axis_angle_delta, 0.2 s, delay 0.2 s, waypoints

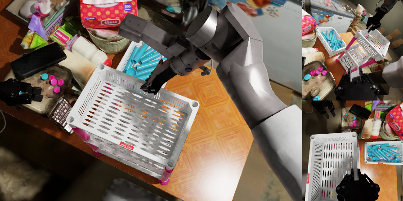R 417 145 360, -21 43 -88, 98 3 -22, 12. L 285 393 332, 44 -76 -47, -55 -65 53, 27. Camera 172 17 1018, 30 14 -94, 43 -90 0

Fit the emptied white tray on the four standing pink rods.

right position: -0.2 -0.1 -0.5; rotation: 0.49 0.82 0.30 0.4; gripper: 0.0
left position: 0.0 0.0 0.0; rotation: 0.93 -0.16 -0.34 1.0
